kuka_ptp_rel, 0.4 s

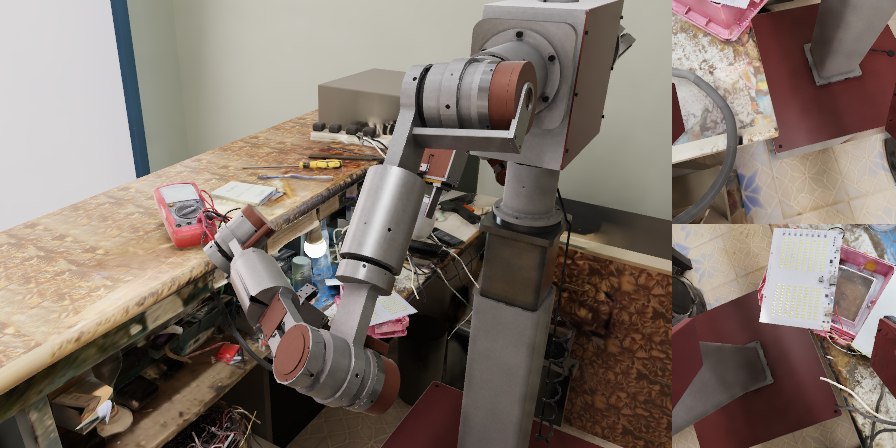R joints 126 -87 -124 -114 50 111 -3, 257 -34 270, 5 50 -86, 92 -36 -15, 70. L joints -83 -46 113 -118 -76 76 74, 286 343 150, -16 -65 -74, -97 24 0, 84. Camera -296 1150 824, 50 -76 -42, -83 -55 0

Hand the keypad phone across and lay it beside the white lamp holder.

R: PTP_REL {A1 -16.54, A2 15.57, A3 1.93, A4 -2.51, A5 -2.76, A6 -16.35, A7 0.26}
R: GRIP(70.2)
